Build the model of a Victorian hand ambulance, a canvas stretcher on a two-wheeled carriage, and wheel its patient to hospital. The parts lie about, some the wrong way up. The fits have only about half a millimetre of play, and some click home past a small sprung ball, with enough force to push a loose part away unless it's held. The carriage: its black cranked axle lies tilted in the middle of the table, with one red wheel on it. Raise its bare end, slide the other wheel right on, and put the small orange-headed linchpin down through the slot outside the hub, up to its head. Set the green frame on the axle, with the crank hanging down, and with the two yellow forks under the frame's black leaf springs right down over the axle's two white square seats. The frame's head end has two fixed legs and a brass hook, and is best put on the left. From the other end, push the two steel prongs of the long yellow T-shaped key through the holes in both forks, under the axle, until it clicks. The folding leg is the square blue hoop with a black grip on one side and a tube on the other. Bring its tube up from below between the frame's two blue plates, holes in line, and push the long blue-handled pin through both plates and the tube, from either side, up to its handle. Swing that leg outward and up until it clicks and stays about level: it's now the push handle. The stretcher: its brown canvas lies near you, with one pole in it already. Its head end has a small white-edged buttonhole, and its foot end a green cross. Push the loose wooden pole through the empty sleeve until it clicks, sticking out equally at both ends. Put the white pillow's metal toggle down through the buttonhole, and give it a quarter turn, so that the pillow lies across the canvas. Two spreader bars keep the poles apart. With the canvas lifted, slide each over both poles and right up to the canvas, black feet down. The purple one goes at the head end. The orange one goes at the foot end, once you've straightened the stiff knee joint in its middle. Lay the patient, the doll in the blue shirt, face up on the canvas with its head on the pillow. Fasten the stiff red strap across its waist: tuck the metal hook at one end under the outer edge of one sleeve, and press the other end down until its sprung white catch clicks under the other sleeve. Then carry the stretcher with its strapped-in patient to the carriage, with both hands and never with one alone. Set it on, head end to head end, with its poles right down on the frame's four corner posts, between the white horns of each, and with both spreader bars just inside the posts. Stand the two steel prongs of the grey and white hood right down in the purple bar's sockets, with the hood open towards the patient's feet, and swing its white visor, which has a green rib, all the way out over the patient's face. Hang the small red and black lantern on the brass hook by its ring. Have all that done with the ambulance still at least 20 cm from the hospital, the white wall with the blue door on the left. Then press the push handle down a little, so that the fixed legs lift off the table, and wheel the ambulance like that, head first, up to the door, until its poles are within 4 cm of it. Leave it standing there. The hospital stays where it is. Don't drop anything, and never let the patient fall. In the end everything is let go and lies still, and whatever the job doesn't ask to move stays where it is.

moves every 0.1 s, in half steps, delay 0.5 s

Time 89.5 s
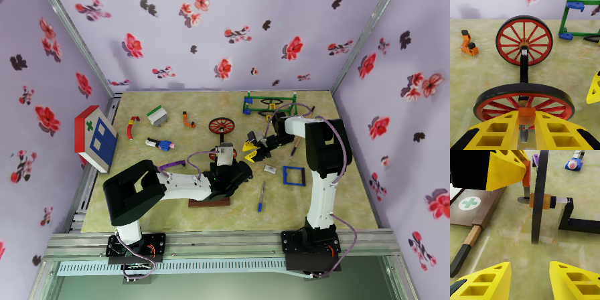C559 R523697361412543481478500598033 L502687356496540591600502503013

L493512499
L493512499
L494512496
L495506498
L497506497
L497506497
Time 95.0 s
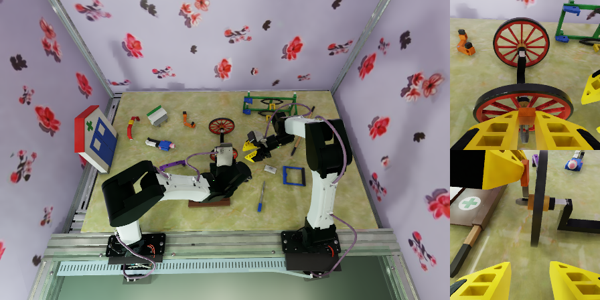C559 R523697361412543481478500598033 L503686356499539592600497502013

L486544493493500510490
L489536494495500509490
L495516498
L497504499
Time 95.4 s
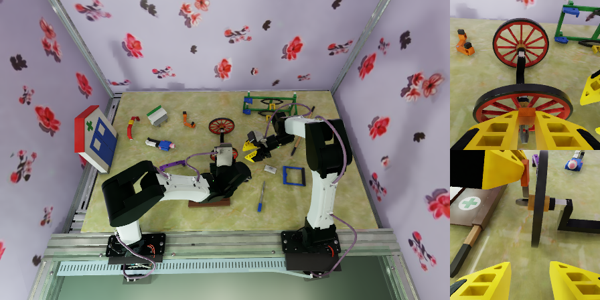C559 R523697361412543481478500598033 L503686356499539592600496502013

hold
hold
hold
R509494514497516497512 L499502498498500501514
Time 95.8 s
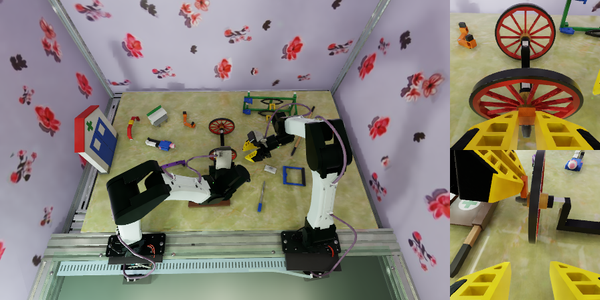C559 R523697361412543481478500598033 L501692355497541591600500503013

R518488529492530493512 L499502498498500501514
R532478551490554487507 L499502498498500501512
R543458575492570482500
R547444593494582478500 L499490474
R549444605494588477500 L501480449
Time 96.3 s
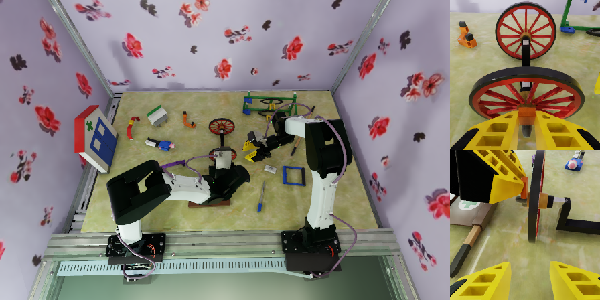C559 R523697362412543481479501598038 L501692355497541591600500503014

R552452608489592476500 L476462443492502502500
R556456606486596475500 L453440445489504501500
R562454606486598475500 L409426469478504499500
R566450604488600475500 L385430485467508500500
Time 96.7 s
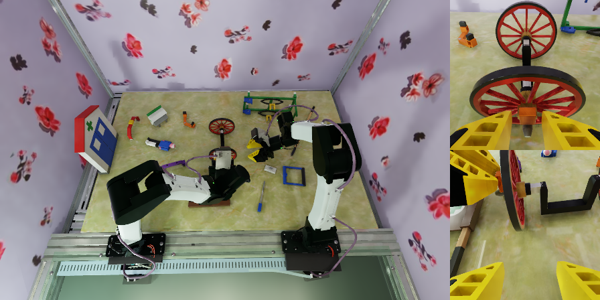C559 R529694369414551505513512598045 L501693354497542591600501503025

R566442606493600475500 L362442493454512506500
R567430612496600473500 L354450488448518511500
R565424607498598472500 L358458478442526513500
R569430596494600472500 L361464471439532515500
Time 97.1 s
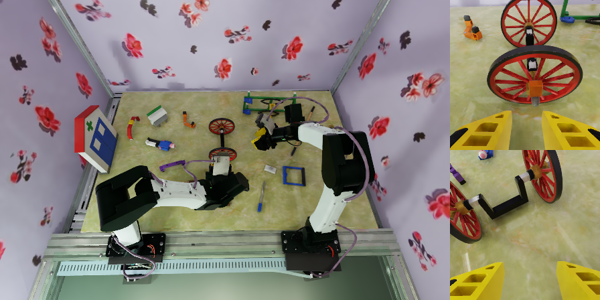C559 R535691380427562529549518585045 L496687346499546589600502500025

R572448586489598472500 L393470468444534513500
R575472576483596473500 L427464470455536508500
R566490553482582475500 L476474471470534503500
R560494534485568478500 L502480475484528499500
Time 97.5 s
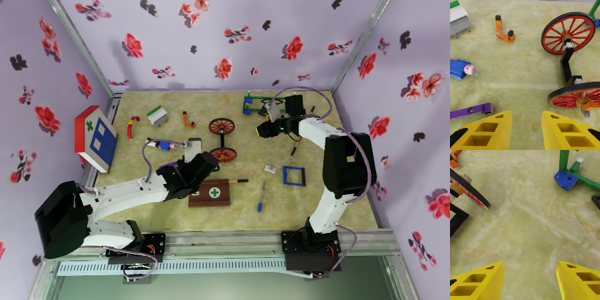C559 R543686394454573550583515554045 L471675349498563578600499503025

R545496512492546482500 L517478484494522496500
R531492505498530486500 L516472492502516495500
R520492504501518488500 L513466500506510493500
R513488509505512491500 L513464505508508494500
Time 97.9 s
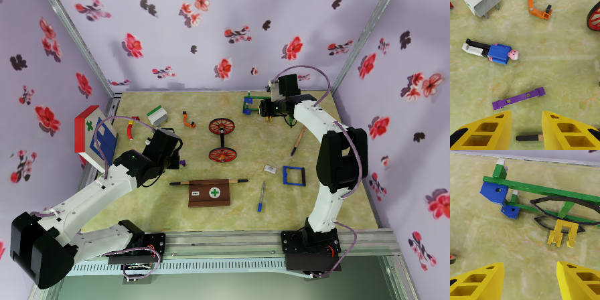C559 R550678408484580559598508516045 L452673347498580559600505496025

R509486514507508492500 L511466506508506494500
R507484515507508492500 L507478506506504495500
R504486514508506494500 L503492501
R502490510506504495500
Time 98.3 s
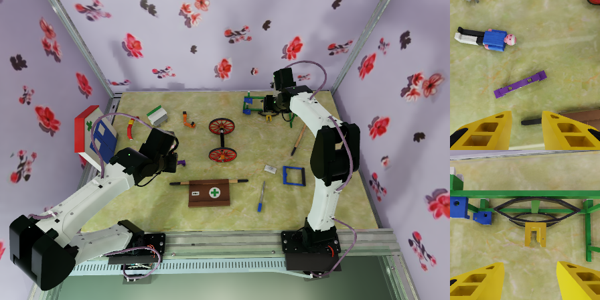C559 R555679408498584554600503499045 L453674344501584554599506489025

R503496505
R503496505
R500496504
R498496505
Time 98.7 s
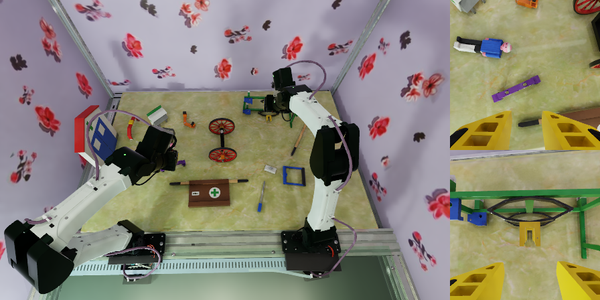C559 R555678409501583555600501496045 L454670344505582557599503486025

R498496505
R498498505
R498498505
R497498503
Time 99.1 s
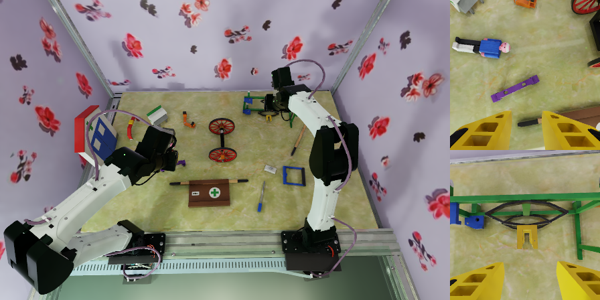C559 R556678409504583556600499495045 L454670344505582557599503486025

hold
hold
hold
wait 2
R499518512
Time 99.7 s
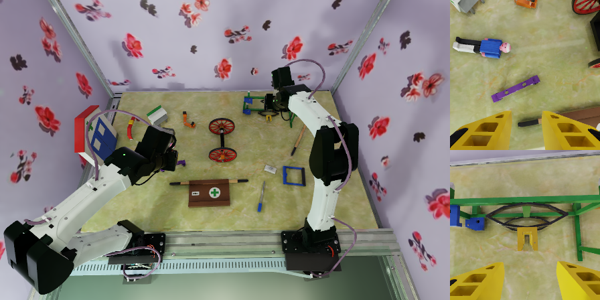C559 R556677410504582557600499495045 L454670344505582557599503486025

R499532522
R500542529
R501530522
R501516522
R499504522504498505500
R500506524504498505500
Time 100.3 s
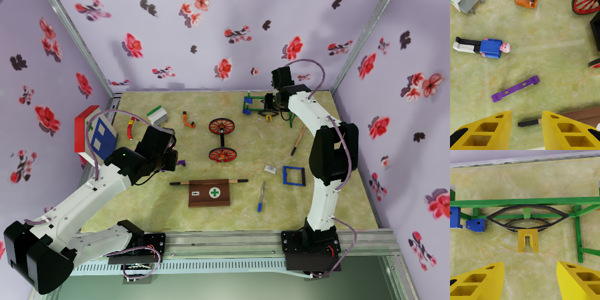C559 R555681411504582556600499495045 L454670344505582557599503486025

R498510521
R501512517
R503510516
R503510516
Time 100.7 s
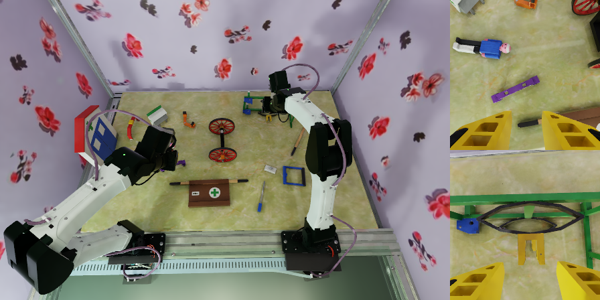C559 R555685413504583556600499495045 L454670345506582557599503486025

R504510518
R505508515
R506502513
R506498508
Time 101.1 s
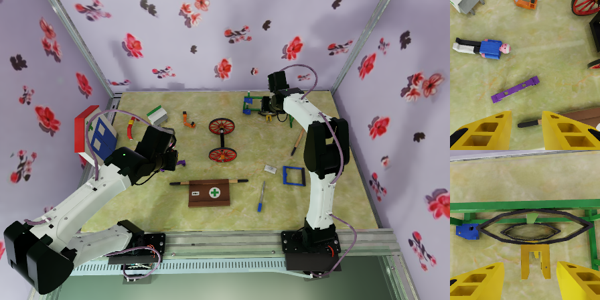C559 R554687415503583556600499495045 L454670345506582557599503486025

R508494507
R508496507
R507496506
R507498506
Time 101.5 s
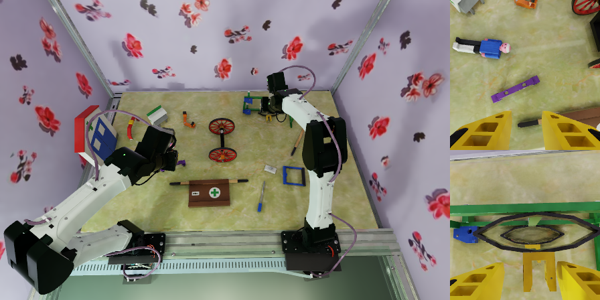C559 R554689417503583556600499495045 L454670344506582557599503486025

hold
hold
hold
hold
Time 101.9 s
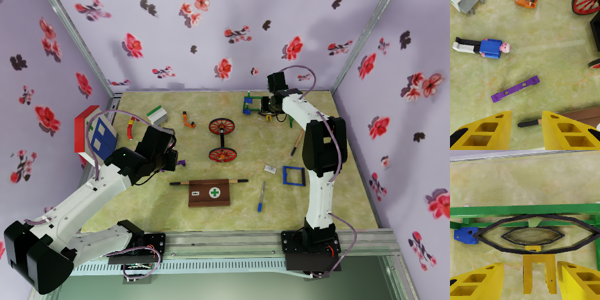C559 R555688417502582557600500495045 L454670344506582557599503486025

hold
hold
R498500501502500499460
R498500501500500500460
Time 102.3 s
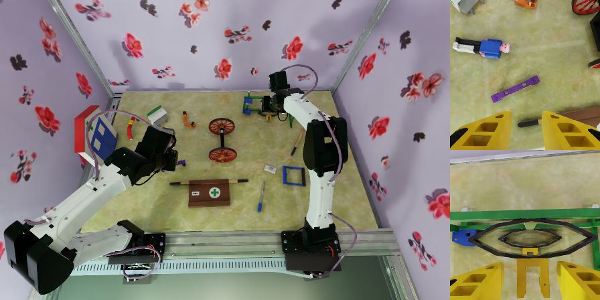C559 R555689418502582557600500496045 L454670344506582557599503486025

R499500498500500500475
R497500499500500500477
R497500499500500500477
R497500499500500500476
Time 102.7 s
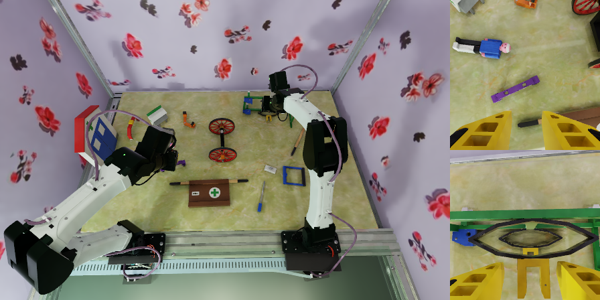C559 R555688418502582557600500496025 L454670344506582557599503486025

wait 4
R500472500
R497446499
R471418498509482509490
R445398495518466516490
R416390481529446524490
R395366473542432529490
R383348461557422533490
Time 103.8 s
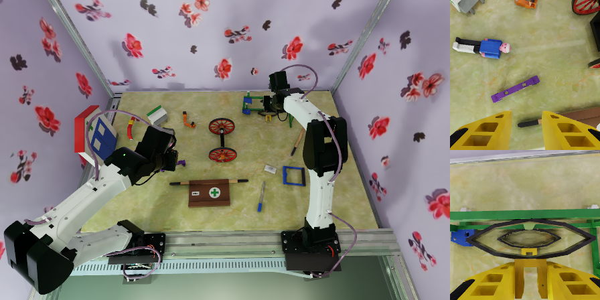C559 R555688418502583556600501496024 L454670344506582557599503486025

R373336459569416534490
R379340448575414534490
R383346437579414532490
R395356421582414530490
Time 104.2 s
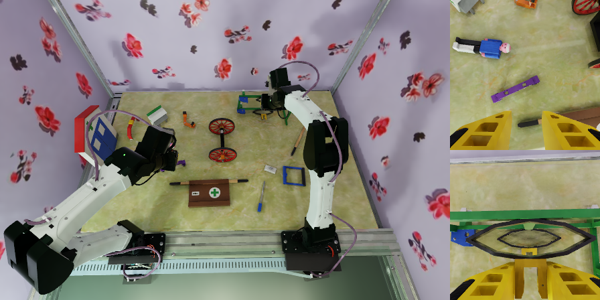C559 R548684415485582556599510513024 L454670344506582557599503486025

R402360407587414530490
R409366383591412531490
R410370363595408529490
R421386347597410528490
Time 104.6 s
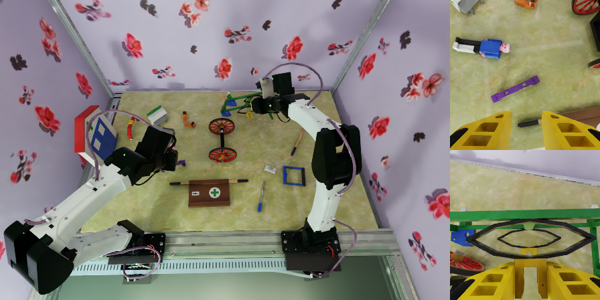C559 R532673406451565559584518550024 L454670344506582557599503486025

R435396345598414527490
R457410364593428525490
R470420382585440522490
R481422421570460518490
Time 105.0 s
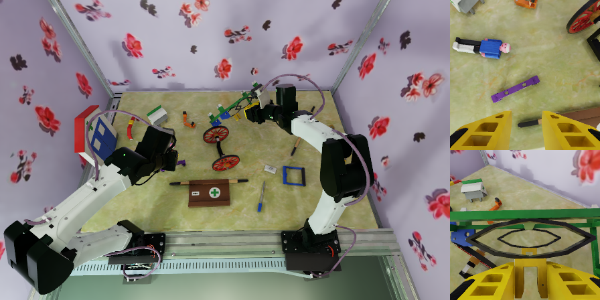C559 R522668392425542551560510580024 L454670344506582557599503486025

R487424449555474514490
R491424467543482511490
R495432474535488508490
R495440474528490507490
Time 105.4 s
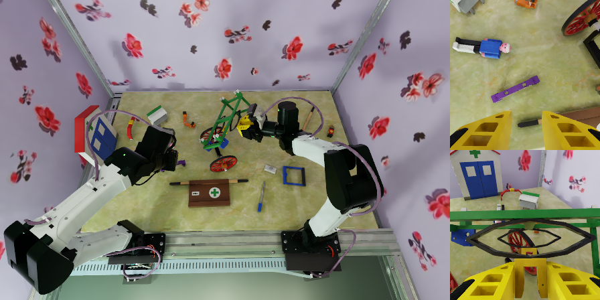C559 R515666372407520530528488595024 L454670344506582557599503486025

R497450479523492507490
R498470486515494504490
R499494494
R500508500
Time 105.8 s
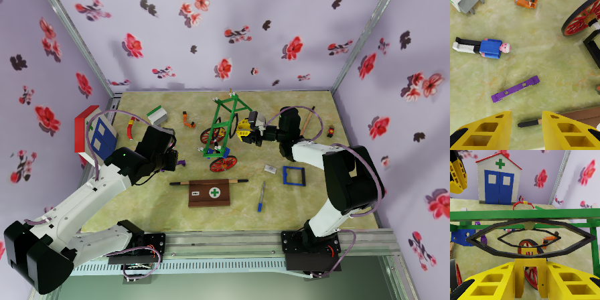C559 R514663369404514526522478595024 L454670344506582557599503486025

R501510502495502498490
R502506504
R502506504
R500506504
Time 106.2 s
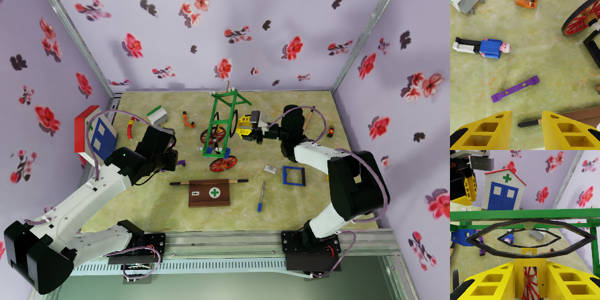C559 R513655366403508523519467593024 L454670344506582557599503486025

R500506504
R500506504
R502506504
R502504504
R500502504
R500500504
R500498504
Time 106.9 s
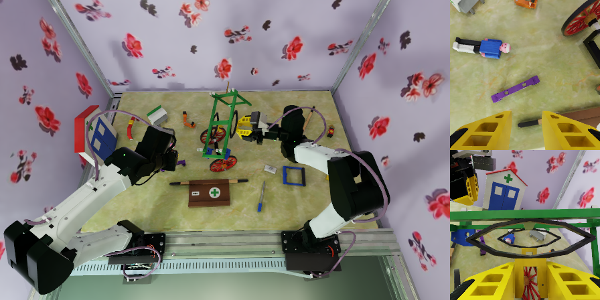C559 R513656366403508523519468593024 L454670344506582557599503486025

hold
hold
hold
R499496503
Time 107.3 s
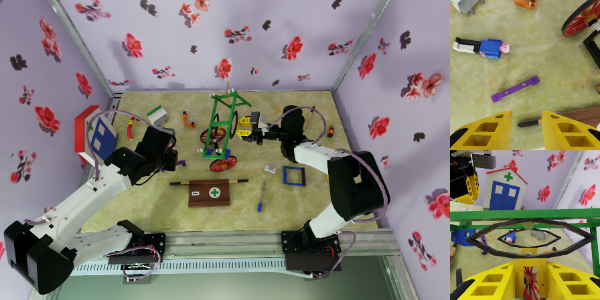C559 R513657366403509523519469593024 L454670344506582557599503486025

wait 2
L513484509505516497516
L524470520514534496516
L546450534522560490509
L566434542531582486500
L582428548535598481500
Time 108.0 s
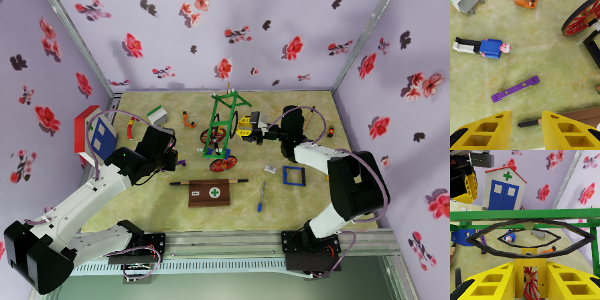C559 R513657366403509523520470593024 L454670344505582557599503486029

L593422549541606479500
L603420552545612477500
L608420552546616476500
L606424548546618476500
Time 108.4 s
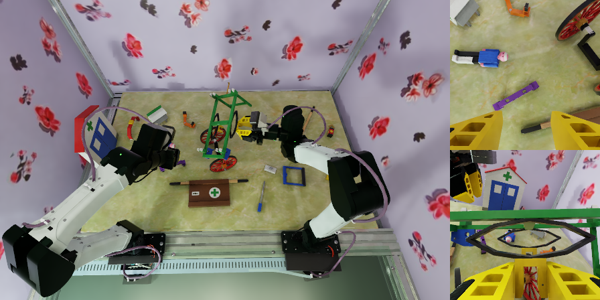C559 R513656367403509523520469593024 L455667348516579560596503471041

L603424543548618476500
L600430535549618473500
L597436528549616473500
L589448521545612473500
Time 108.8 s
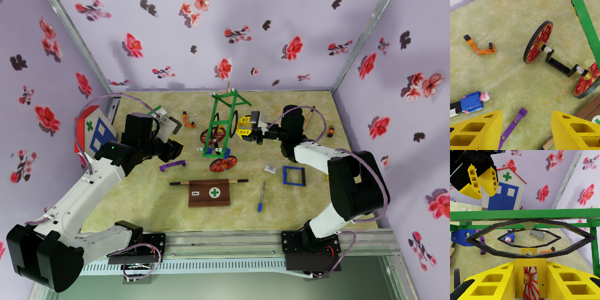C559 R513656367403509523520469593024 L464661356547568555574502433041

L580460511538610473500
L563476498529594476500
L548488485519578478500
L531494466504552480500
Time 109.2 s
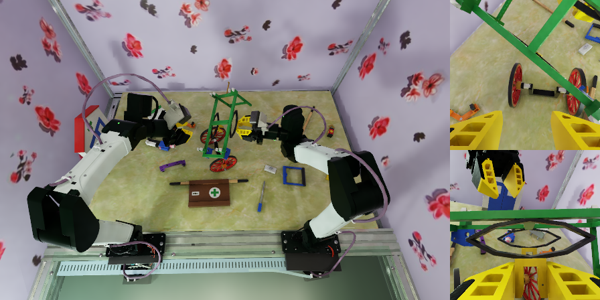C559 R513656367403509523520469593024 L477653368579553532528516405041

L521492464496534482500
L516492464491522484500
L516492473487516486500
L515492480488512488500
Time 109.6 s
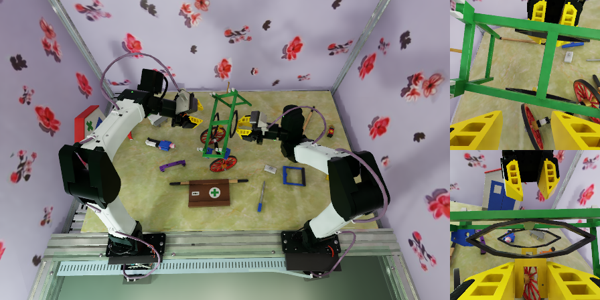C559 R513656367403509523520469593024 L485651374588546508492533406041

L515492484488510488500
L511496486488508488500
L508496490490506492500
L506494493493504494500
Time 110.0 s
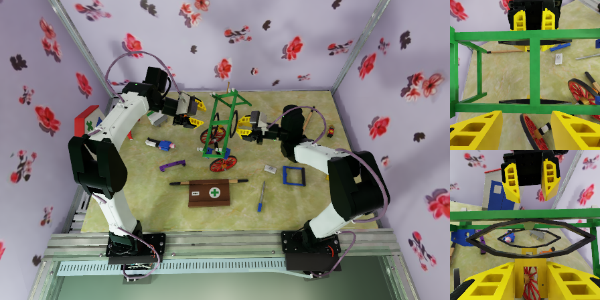C559 R513656367403509523520469593024 L486650372590544501483537409041

L505494496
L503496497
hold
hold
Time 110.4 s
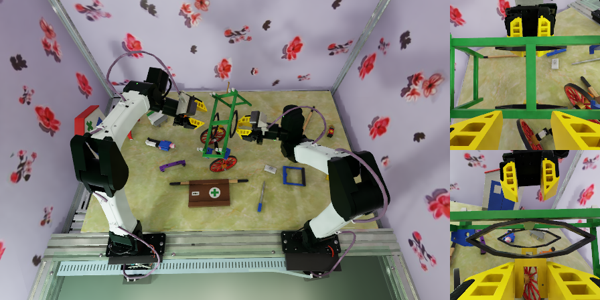C559 R513656367403509523520469593024 L487650371591540496481534408041

hold
L521510497
L539516493498500501500
L535516495
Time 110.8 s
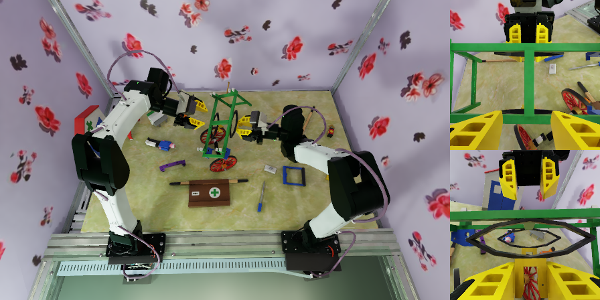C559 R513656367403509523520469593024 L488649370592539495481533407041

L534516497
L527510505504496500500
L522510505504496500500
L522504505504496500500
L520504506505494502500
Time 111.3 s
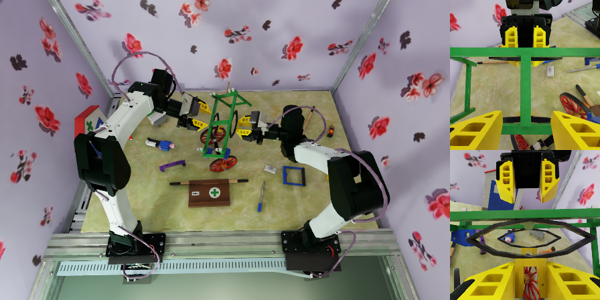C559 R513656367403509523520469593024 L493651368592538491478530407041

L516508506505494502500
L508506507506494504500
L506504508508492503500
L509504509508492503500
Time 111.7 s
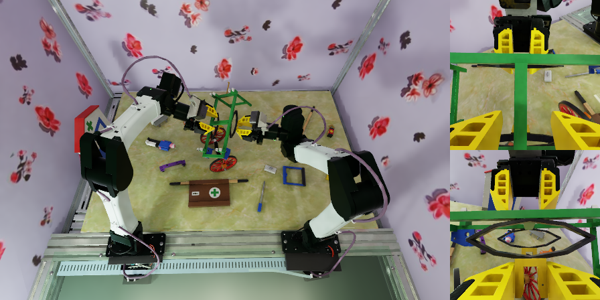C559 R513656367403509523520469593024 L497653367592537490478529407041

L512506508506492504500
L512500508509494505500
L506498508509494505500
L500498509509492505500
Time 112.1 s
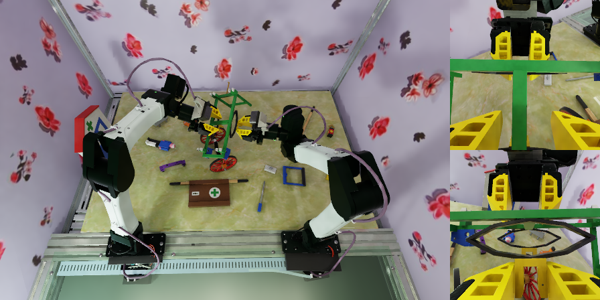C559 R513656367403509523520469593024 L500654367593536489478528407041

L496498511508492503500
L496498511508492503500
L495498509508494503500
L494498507509494505500
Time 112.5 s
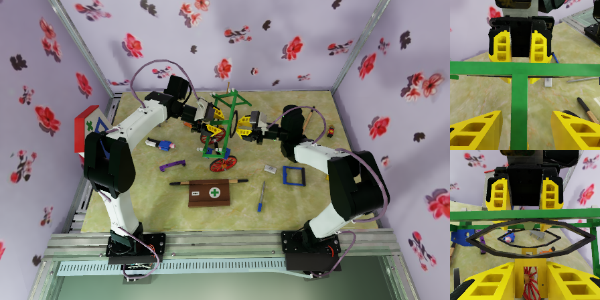C559 R513656367403509523520469593024 L502655366592536489477528407041

L494494507508494503500
L495492504507496501500
L496488502506498499500
L498490501
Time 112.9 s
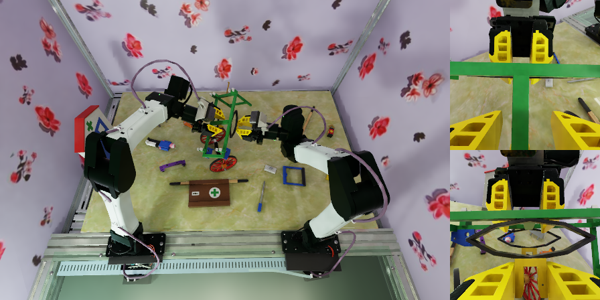C559 R513656367403509523520469593024 L502656367592537489478528406041

L498496501
hold
hold
hold
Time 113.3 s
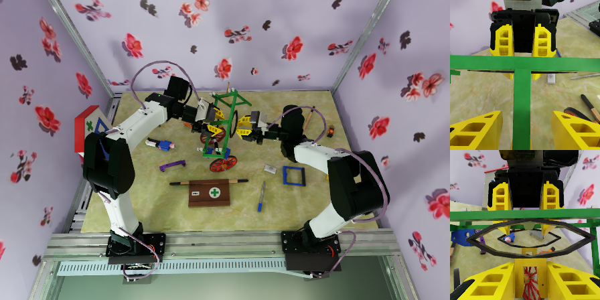C559 R513656367403509523520469593024 L502655368592538493480531407041

L499502498498500501460
L499502498498500501460
L500502500498500501480
L499504498498500501489
L499504498498500501489
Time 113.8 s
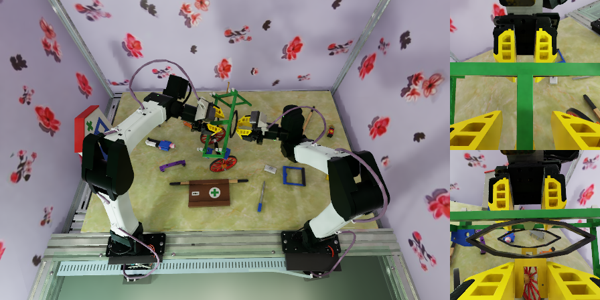C559 R513656367403509523520469593024 L502655368592538493480532407041

L499504498498500501489
hold
hold
hold
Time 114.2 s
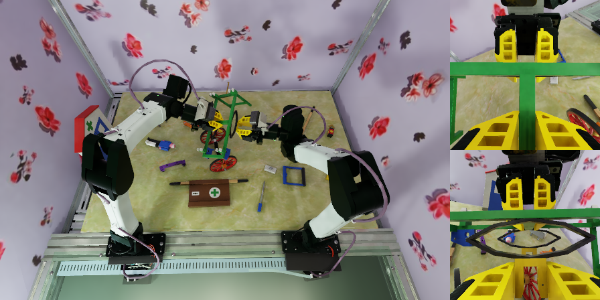C559 R513656367403509523519469593024 L502655368592538493480532407012

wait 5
R500500500500502500514
R500500500500502500512
R500500500500502500511
R501504497 L503494503
R501504497 L502494504
R501504497 L502494504
R501504497 L502494504
R501504497 L502494504
R528502489 L502494504
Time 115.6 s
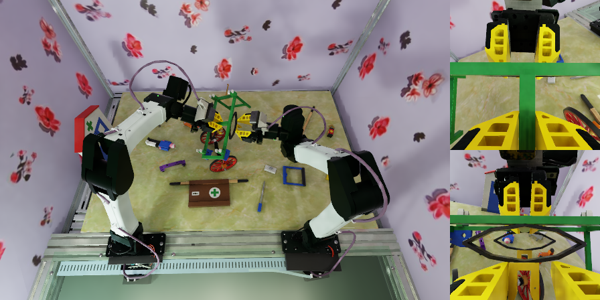C559 R514655367403508524520467592035 L501656367592539493480529406012

R556500483 L502494504
R584510472491514500500 L502494504
R600526465484524499500 L503492501
R611558455470546501500 L502492499
R616578451457562502500 L502492499
R626590453451578503500 L502492499
R633588463451586503500 L502492499
R636596466445590505500 L502492499
R640614464437594507500 L502492499
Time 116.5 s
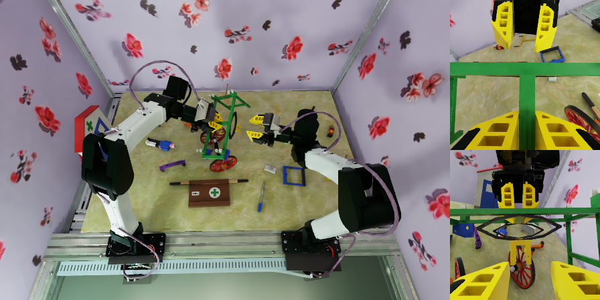C559 R529657361408509539535470589035 L501656368592540494481529406012

R642626459434594509500 L502492499
R644634454432596509500 L502492499
R646642448428596511500 L502492499
R645650442427596514500 L502492499
